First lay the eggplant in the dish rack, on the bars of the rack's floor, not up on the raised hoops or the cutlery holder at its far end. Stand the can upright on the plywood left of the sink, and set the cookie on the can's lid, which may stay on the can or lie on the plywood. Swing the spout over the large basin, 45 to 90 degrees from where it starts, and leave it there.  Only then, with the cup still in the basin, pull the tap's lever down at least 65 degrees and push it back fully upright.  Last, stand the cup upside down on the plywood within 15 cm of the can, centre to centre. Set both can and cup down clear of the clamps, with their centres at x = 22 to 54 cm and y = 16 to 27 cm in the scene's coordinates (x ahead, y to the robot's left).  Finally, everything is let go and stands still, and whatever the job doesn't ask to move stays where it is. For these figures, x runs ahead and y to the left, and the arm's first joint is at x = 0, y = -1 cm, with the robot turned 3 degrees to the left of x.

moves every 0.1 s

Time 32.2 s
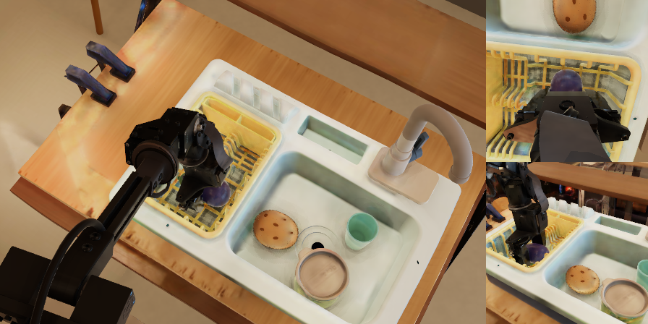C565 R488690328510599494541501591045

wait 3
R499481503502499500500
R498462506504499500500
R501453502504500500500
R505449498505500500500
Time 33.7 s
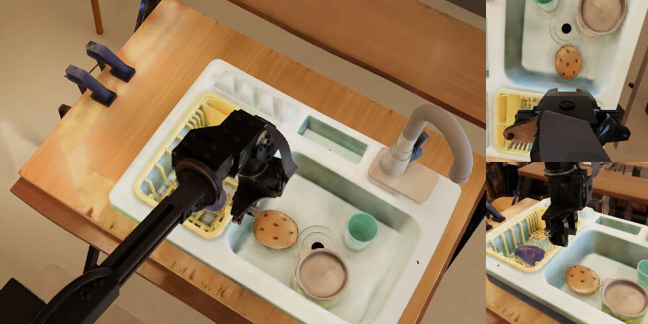C565 R506673317507600497537500593024

R530503481
R530504481500501502500
R530503481500500503500
R528502483
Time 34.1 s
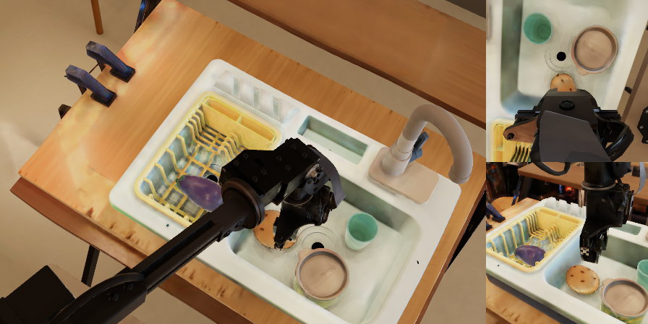C565 R517675310504600497536501593024

R518500489
R514499491501501502500
R515499492
R515500491
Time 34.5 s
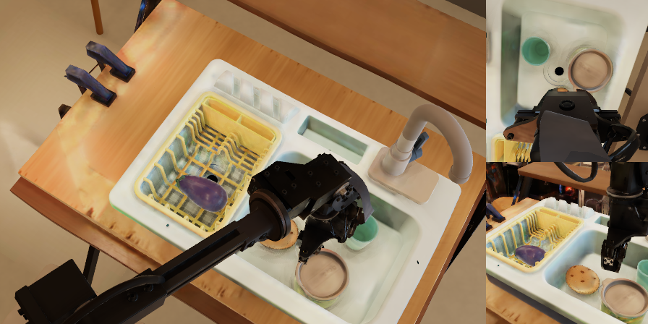C565 R523675307503600497536502593024

R512500492
R510499494
R509499495501500501500
R508498495
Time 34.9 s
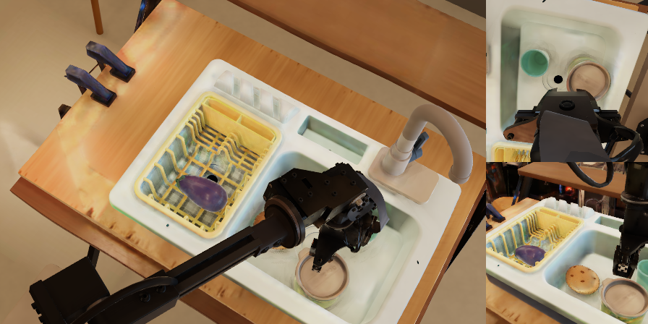C565 R527676305502600498536501593024

R508499495
R507499495
R506499496
R504498498
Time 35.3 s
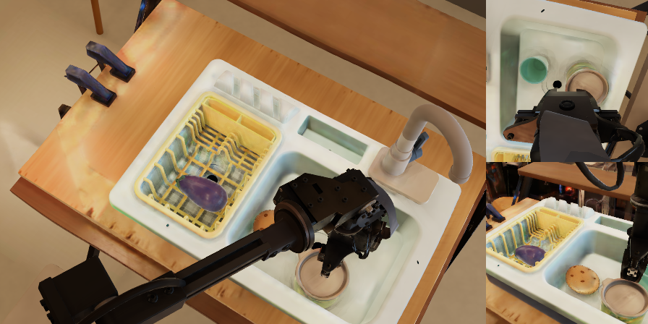C565 R529676304502600498536502593024

R502498499
R501498499
R500498499
R501498499
R501498499
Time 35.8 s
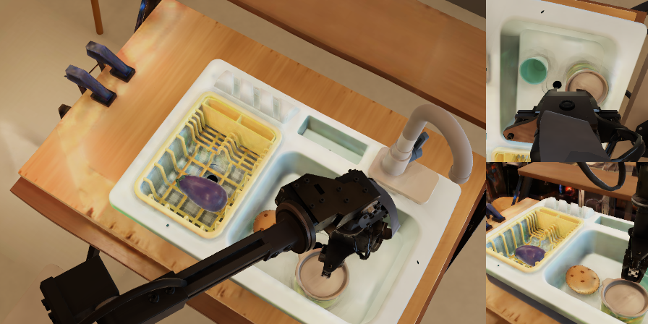C565 R529676304502600498536501593024

R501498499
hold
hold
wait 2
R497512499501501501500
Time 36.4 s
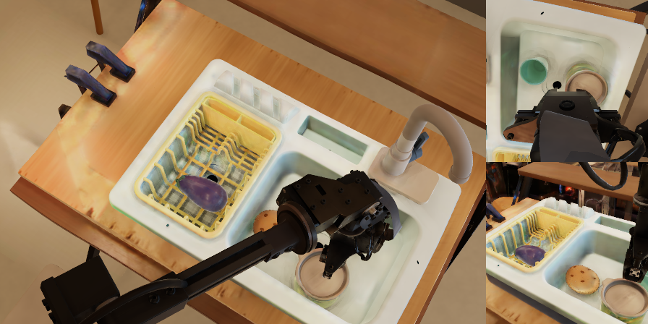C565 R529676304502600499536501593024

R493524497501503502500
R494522497
R497517498
R500509499500501500476
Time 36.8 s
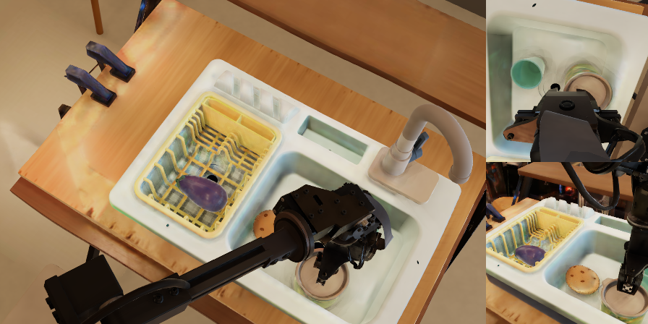C565 R528682303501600500537500593017

R498506499499501500476
R499503499500501500489
R499503499500501500491
R499503499499501500491
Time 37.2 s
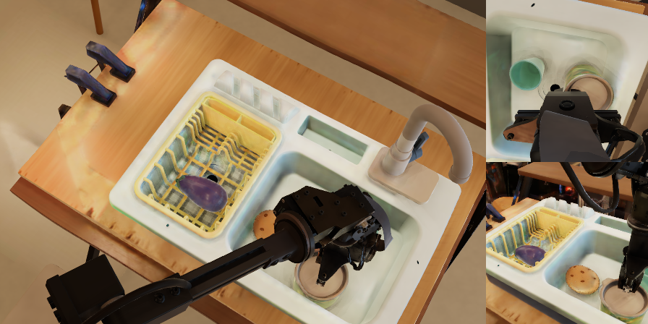C565 R528682303501600500537500593009

R498503499499501500491
R501487500500500499491
R502472502501500498491
R502463501
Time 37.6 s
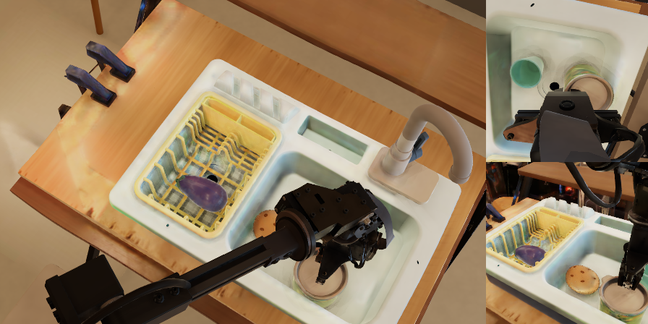C565 R528679303499600499538502593009

R501459500
R502455500
R501454500
R501470501
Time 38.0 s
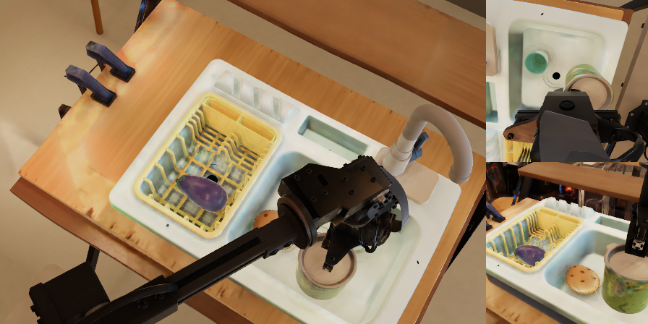C565 R528665303499600499538501592009

R502486501501500497491
R500495500
R501495500
R500495500
R500495500
R501495500
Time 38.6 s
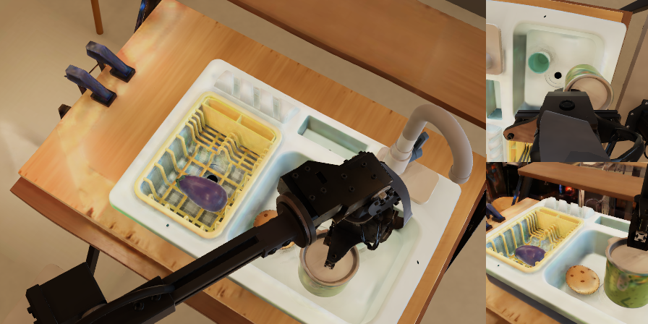C565 R528663303500600500538500592009

R500496500
hold
hold
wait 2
R489502510500500501491
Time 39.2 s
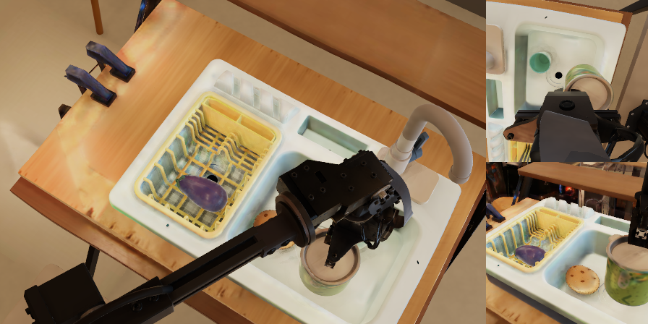C565 R528662303501600500540500592009

R478504520499500502491
R471505526498498502491
R478505518498497502491
R480503519499497501491
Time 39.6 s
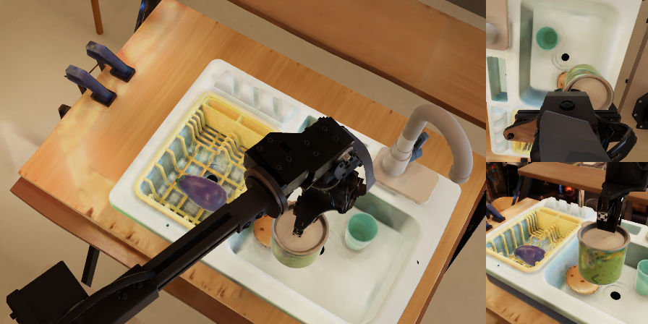C565 R519662312499600500539500592009

R479502524
R475502529499498499491
R483502520499497499491
R484502520499497500491
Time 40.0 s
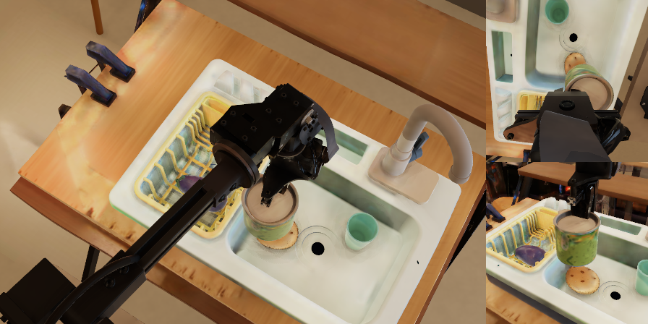C565 R511662320500600500539500592009

R481503525
R476502531500498499491
R484503521
R484504520
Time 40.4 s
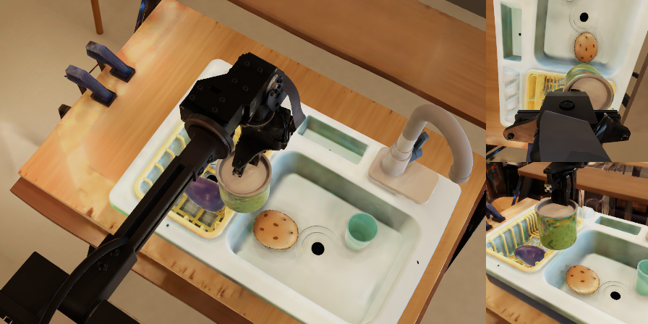C565 R504661329501600501539499592009

R481503525
R474504530
R482505520
R483505519
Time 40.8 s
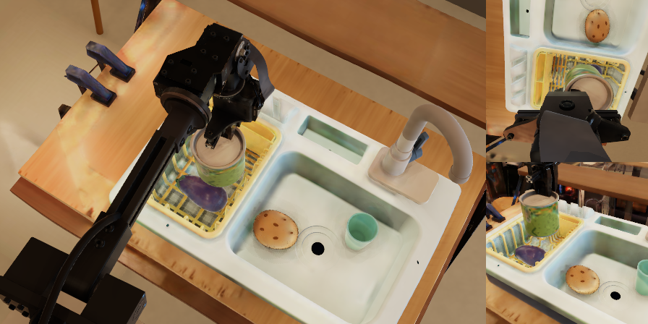C565 R496661337501600501538499592009

R479504524500499500491
R474504529
R481505520
R482504519
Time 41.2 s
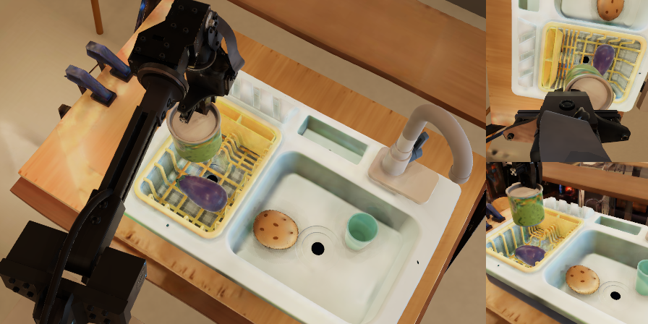C565 R488661345501600502538498592009

R478504524
R474505529
R481506520
R482506519
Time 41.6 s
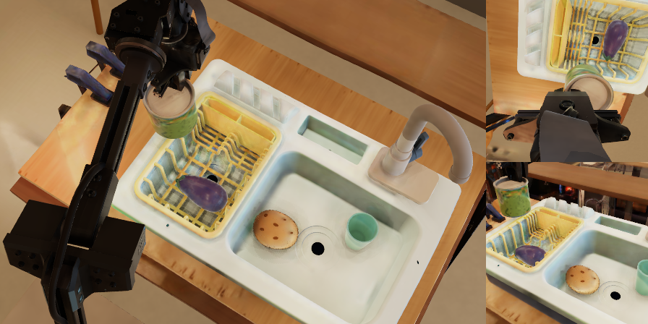C565 R480661354501600502538498593009

R479505523
R475506529
R480507519
R482511519
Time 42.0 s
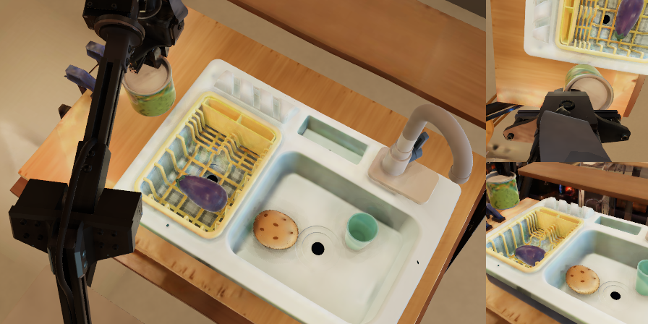C565 R472662362501600502537498593009

R480512523
R482513522
R486527513
R494537506498500500491
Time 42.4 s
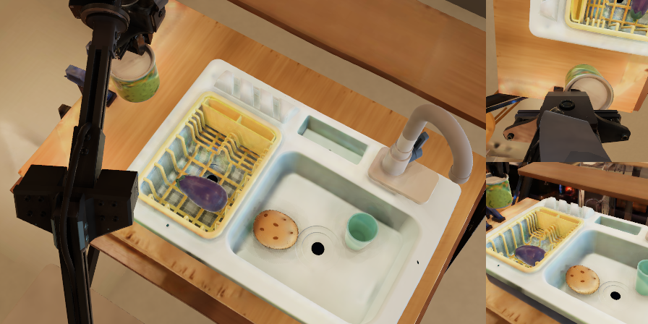C565 R466667369501600502537497593009

R499541502497501500491
R499530500
R499527499
R499526499
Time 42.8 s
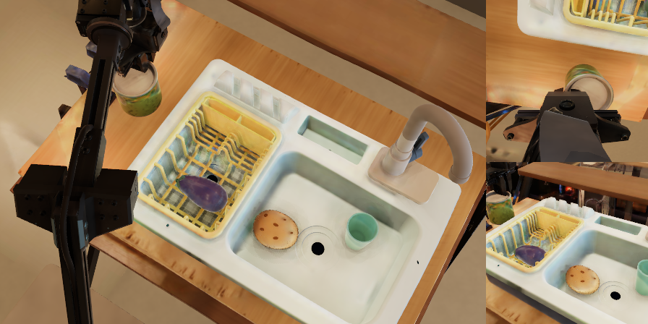C565 R466677369501600501538498593009

R499525498
R499521498498499500491
R500517499
R500515499
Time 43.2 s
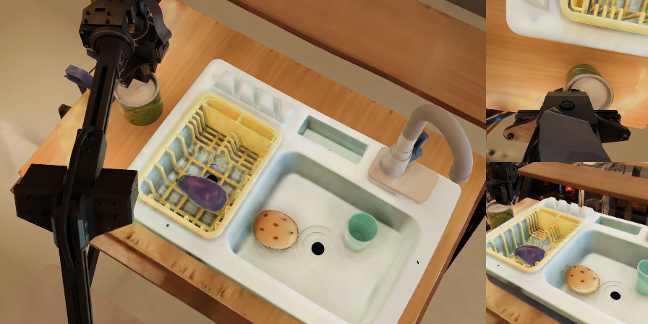C565 R465683369501600501538499593009

R499515499
R499514499
R500514499
R500514499
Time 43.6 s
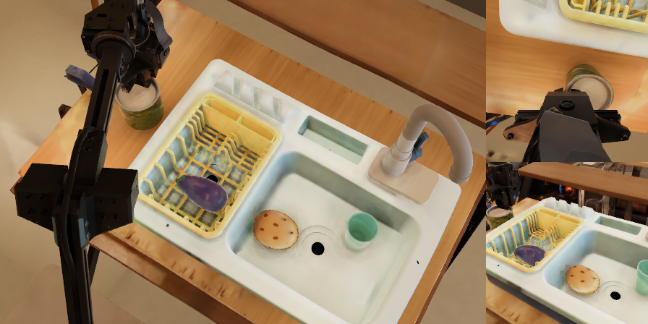C565 R465686369501600501537499593009

R499513500
R499511499498499500514
R499509499498499500512
R500507499499499500510
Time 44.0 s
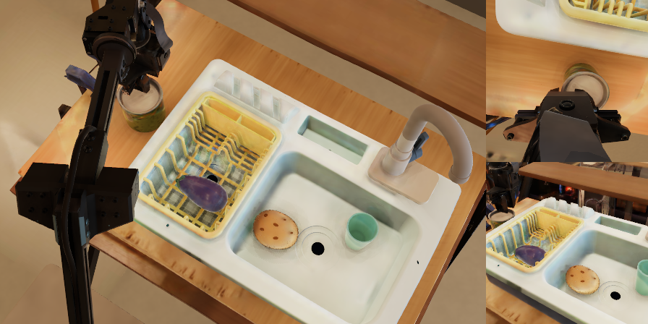C565 R465687369501600501537499593020

R500507499
R499507499
R499506500
R500506499
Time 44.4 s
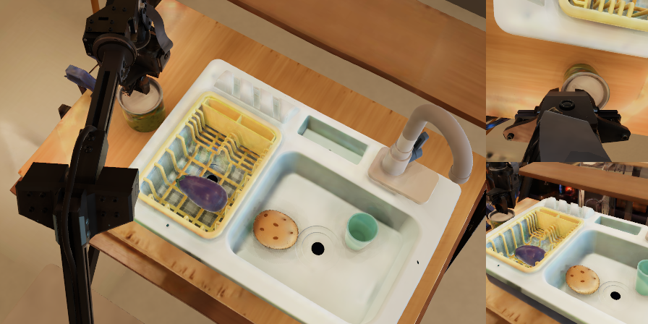C565 R465688369501600500537499593020

R500504500
hold
hold
hold
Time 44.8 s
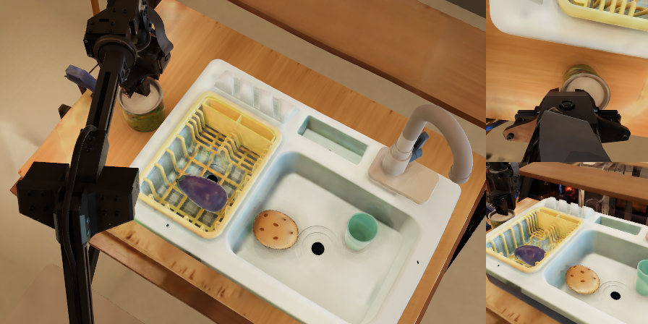C565 R465689368501600500537500593020

hold
R500479501502501500500
R500459502503501501500
R504450496503501501530
R509449489503501500530
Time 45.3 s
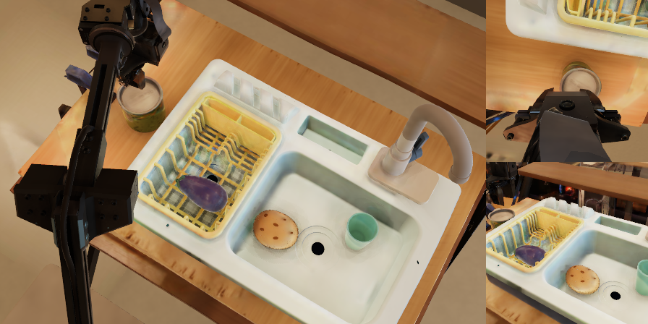C565 R466678367501600498538501593040

R517468479502501500518
R523486474
R522496474500502501500
R521500472
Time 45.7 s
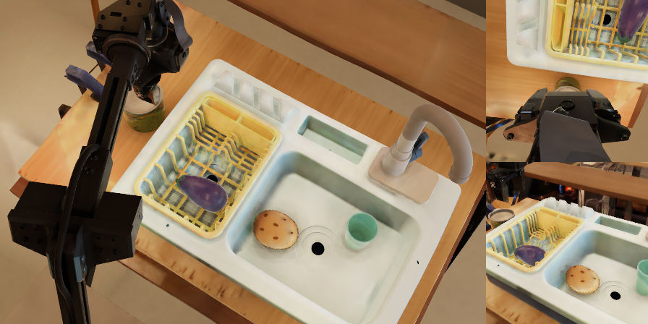C565 R474673358501600499539501592050

R521501471
R522502469
R524500469501502500500
R524500469
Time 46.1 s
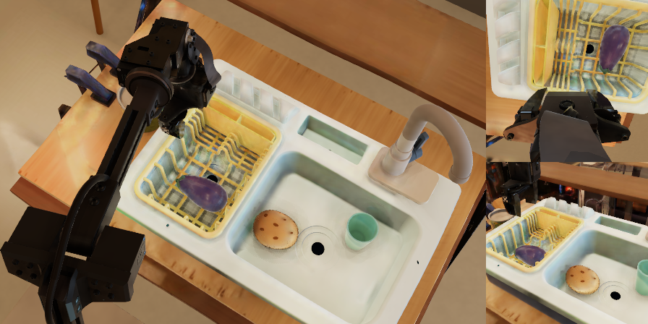C565 R483675347501600499539501592050

R523499471
R523500471
R522500471501502500500
R520500473
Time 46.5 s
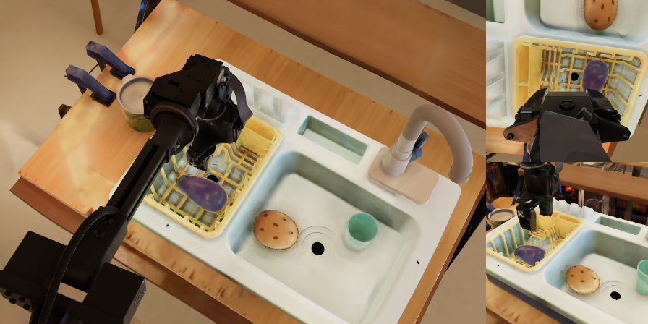C565 R492677336501600498540501592050

R513499482
R511499486
R510499486
R510499486
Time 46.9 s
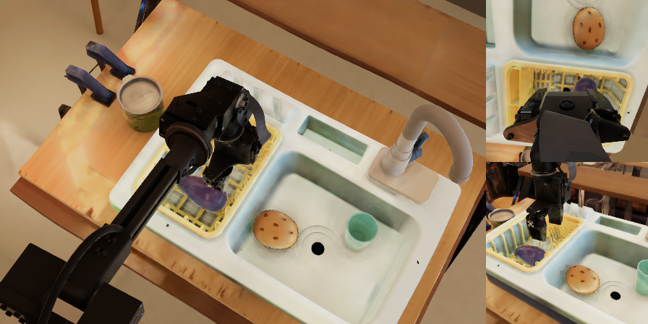C565 R497678330501600498540502592050

R508498488
R506498491
R505498492
R505498494
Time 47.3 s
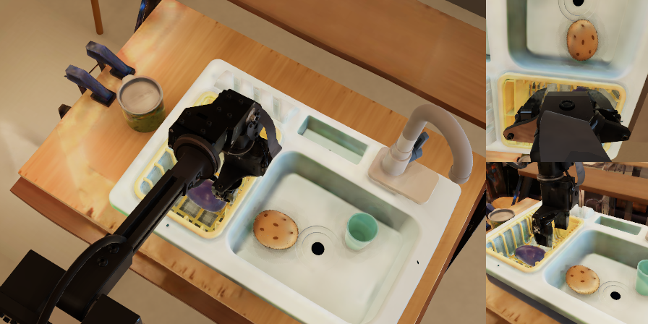C565 R499678327501600498540502592050

R505499493
R504499493
R503498494
R502497497
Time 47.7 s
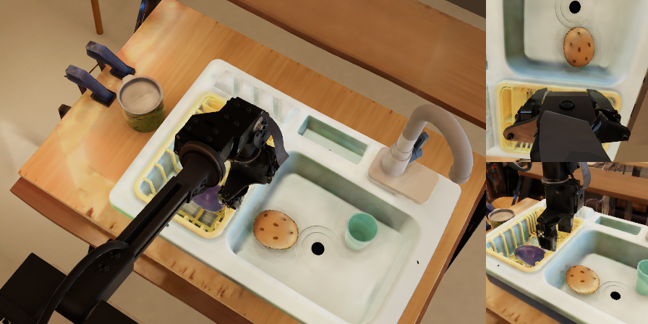C565 R501678325501600498540502592050

R500497499
R500498500
R500498500
R500498499
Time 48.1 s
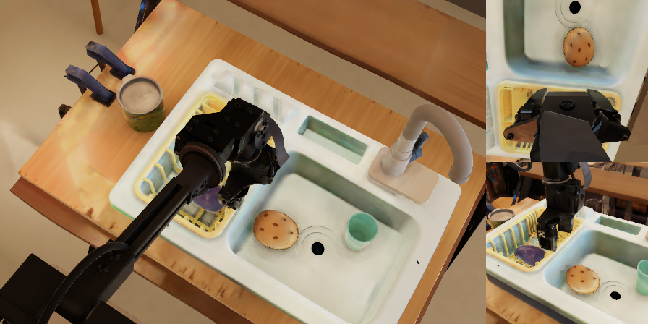C565 R501678325501600498540501591050

R500498499
hold
hold
hold
R510502489
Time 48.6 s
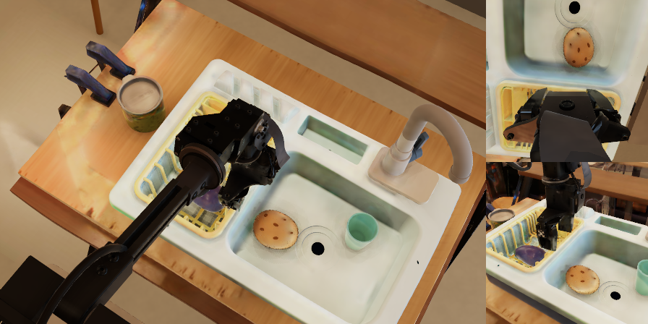C565 R501678324501600499540501592050

R521505479500500499500
R520505480
R518509481499501499500
R520514480498499500500
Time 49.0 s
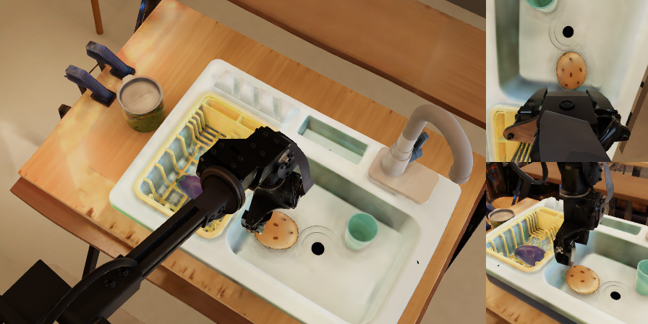C565 R509680317502600500539499592050

R514518485
R506523493
R500526498
R498527499
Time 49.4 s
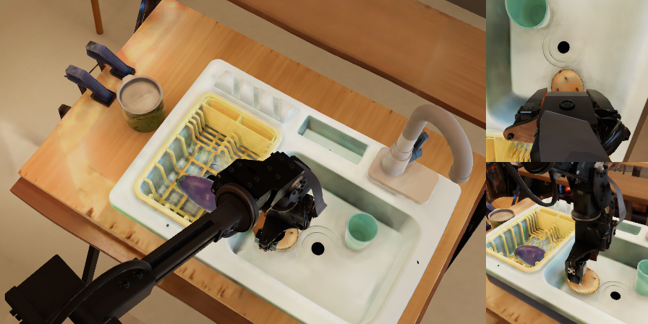C565 R512687314503600501540498592050

R498524499
R498521499
R499513499499500501477
R499507499499499501477
